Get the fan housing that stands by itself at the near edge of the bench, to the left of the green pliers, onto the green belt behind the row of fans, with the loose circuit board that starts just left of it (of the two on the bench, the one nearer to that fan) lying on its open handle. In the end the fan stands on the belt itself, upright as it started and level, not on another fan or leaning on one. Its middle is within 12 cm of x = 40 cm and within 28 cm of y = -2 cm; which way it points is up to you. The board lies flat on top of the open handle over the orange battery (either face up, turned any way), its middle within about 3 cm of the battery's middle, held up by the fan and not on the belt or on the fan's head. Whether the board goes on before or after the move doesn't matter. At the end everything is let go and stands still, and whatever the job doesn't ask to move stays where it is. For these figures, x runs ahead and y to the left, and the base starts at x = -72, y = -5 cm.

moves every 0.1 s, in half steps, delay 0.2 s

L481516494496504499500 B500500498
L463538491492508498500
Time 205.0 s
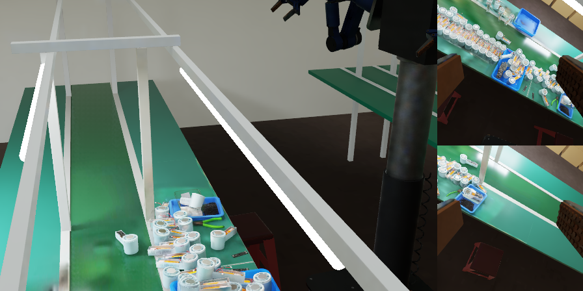C521 R563581834427564476445466576075 L635577588424562479447461575075 E500550

L474554488493506489500
R498496499 L491546489497502489500
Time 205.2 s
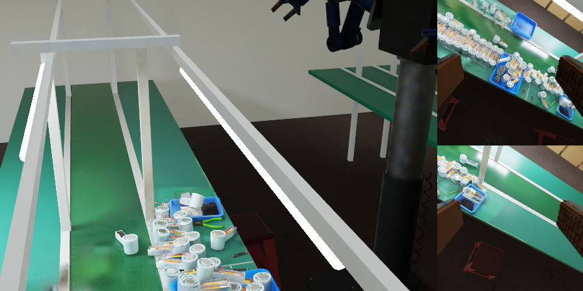C521 R563581834427564476445466576075 L630577588422559480451462578075 E500550

R498496501 L490546491497502491500
L488530490497502495500
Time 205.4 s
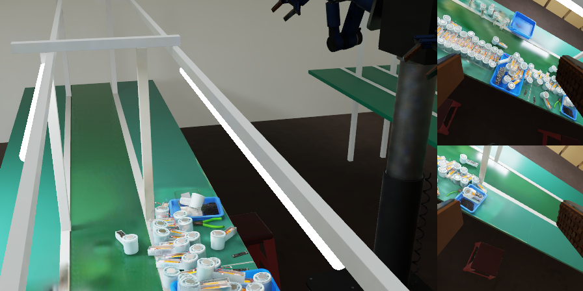C521 R563581834427564476445466576075 L627583587424561480451465580075 E500550

R500546500 L509574492501498490500
R500546500 L506556495
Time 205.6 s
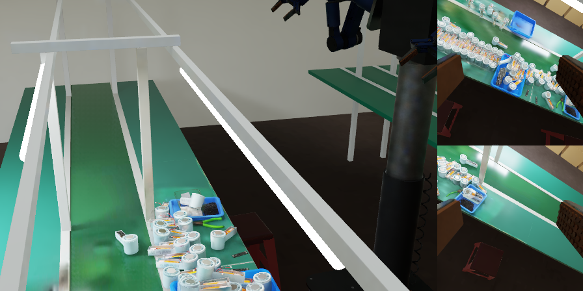C521 R563581834427564476445466576075 L625586586424562480452467581075 E500550

R501566496 L517586491501492488500
R500548500 L506554495500500500500
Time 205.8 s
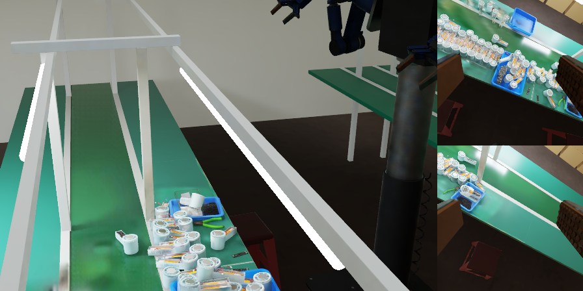C521 R563585834427564477445465576075 L624589587423561480453467582075 E500550

R503568497 L509574498499500496500
R498548501 L499548496498502506500
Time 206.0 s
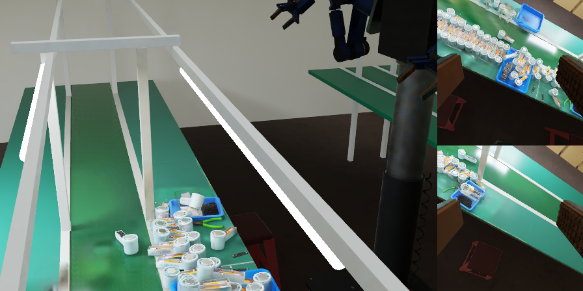C521 R563592834427564476445466576075 L625598587426564479450468580075 E500550

R501566496 L509574498499500496500
R499552504 L501550496501500502500
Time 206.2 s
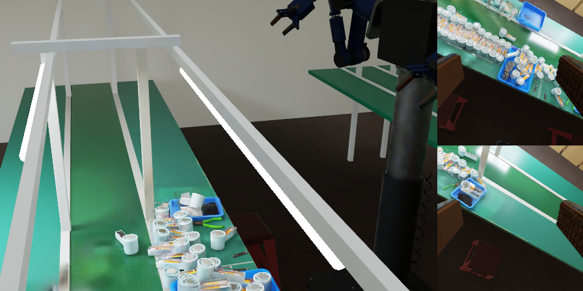C521 R563598833427564475445467576075 L625604587427565479450469581075 E500550

R503522497 L509530498501504504500
R498548501 L501548498499502502500
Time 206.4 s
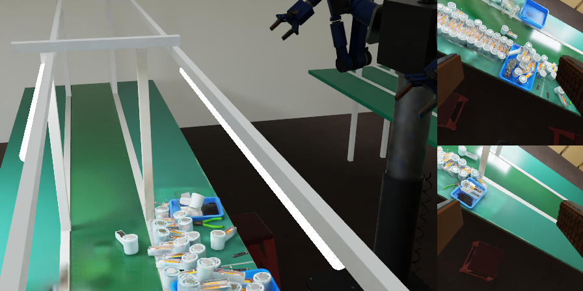C521 R563604834427564476445466576075 L625609587427565479449469580075 E500550

R501552504 L499544496500502506500
R501566496 L509574498499498496500
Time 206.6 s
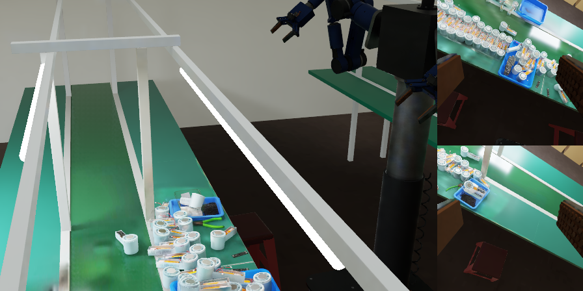C521 R563607835427564477445464575075 L624612586425563479450468580075 E500550

R498550501 L501552496500502506500
R502570499 L509576498502500494500
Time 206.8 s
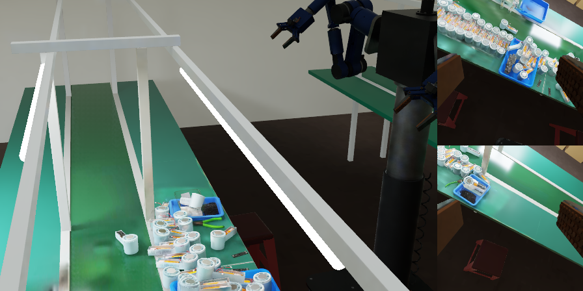C521 R563613834427564477445464575075 L624617586425563478449468580075 E500550

R499550504 L499546496499502504500
R504522499 L509530498499504504500
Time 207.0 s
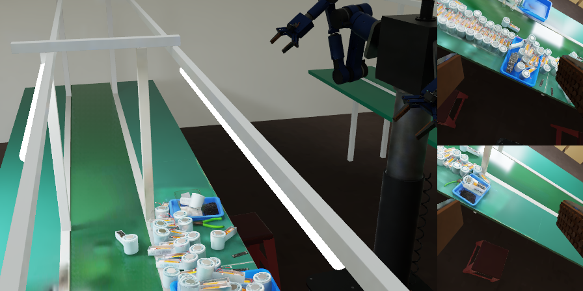C521 R563619834427564476445464575075 L624623586426564478449468580075 E500550

R496546501 L499546496499500504500
R497550503 L499546496500502506500
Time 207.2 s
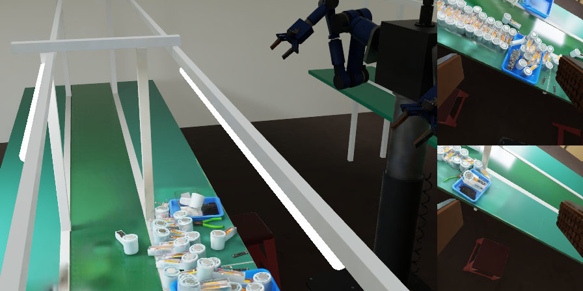C521 R564622834427564476445467577075 L625627587427565479450469581075 E500550

R503568497 L509574498501500496500
R499550504 L501548496500502506500
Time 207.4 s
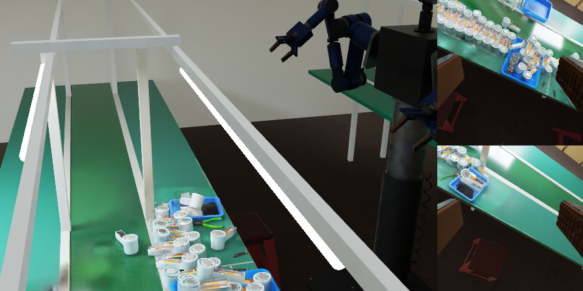C521 R563626834427564476445465576075 L624631586426563479450468581075 E500550

R502568499 L508576500499500496500
R499550502 L499546496499500504500
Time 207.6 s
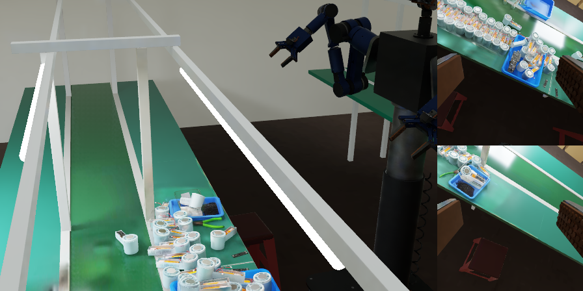C521 R564633834427564476445466577075 L625639587427565479450469580075 E500550

R503520497 L510528495501504504500
R496546501 L497546495499500504500
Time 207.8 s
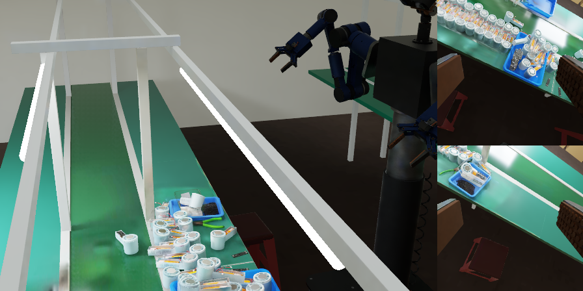C521 R563638834427564477445465576075 L624643587427564478449469580075 E500550

R499552504 L499546498500502506500
R501566496 L509572497501500496500
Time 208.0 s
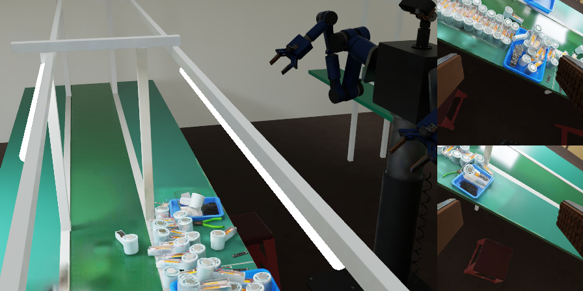C521 R563643835427564477445464575075 L624647586425562478450468580075 E500550

R499550504 L499546496500504508500
R502566499 L505570497499500498500
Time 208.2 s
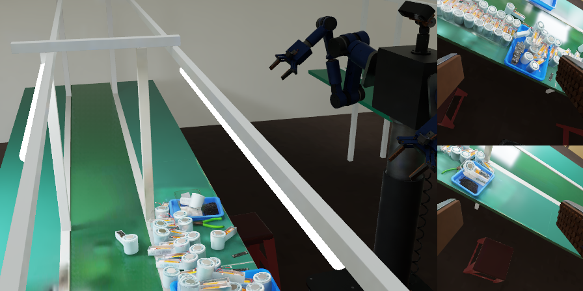C521 R563646834427564476445465576075 L625652586426564479449468580075 E500550

R497548503 L499546496499500504500
R504522499 L512528495500504506500
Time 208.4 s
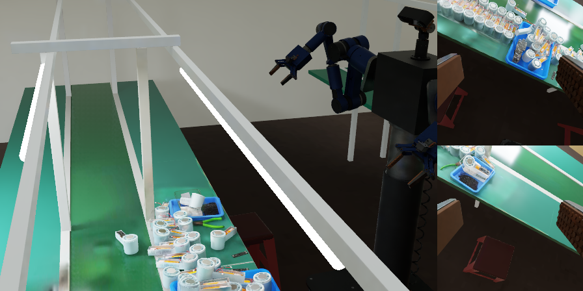C521 R563654834427564476445464575075 L624658586426563478449468580075 E500550

R498546501 L499546496499500504500
R499548504 L499546496500502506500
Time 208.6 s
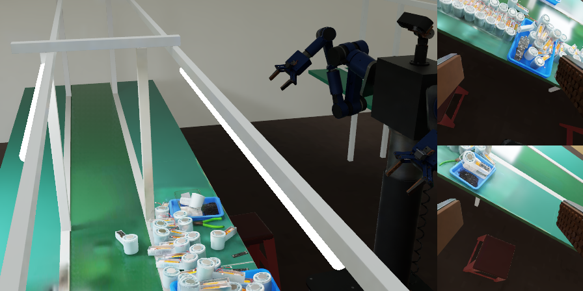C521 R563656834427564476445466577075 L625663587426564480450468581075 E500550

R501566496 L507570496499500496500
R498550501 L499548496500504508500
